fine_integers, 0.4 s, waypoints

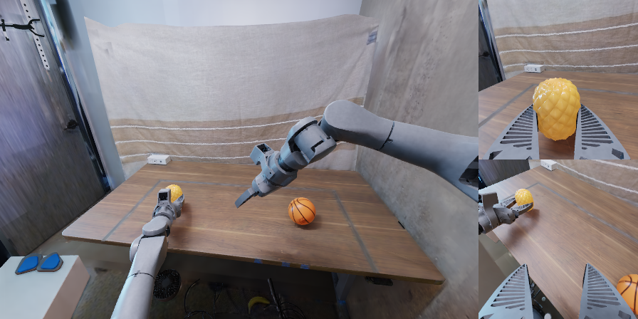R 592 -19 229, 47 33 -82, 59 -81 1, 104. L 791 333 84, 95 16 -28, 15 -99 -4, 76. Base. Camera 46 26 648, 90 -1 -44, -1 -100 -1
59152,-1856,22913,-26945,-8781,-8550,10404,79131,33275,8424,-24143,-1471,-17983,7573,0,0,0

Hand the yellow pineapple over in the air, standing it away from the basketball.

59046,-1841,22777,-26943,-8792,-8507,10528,80085,34466,4667,-24098,-1532,-17988,6553,-3,3,5
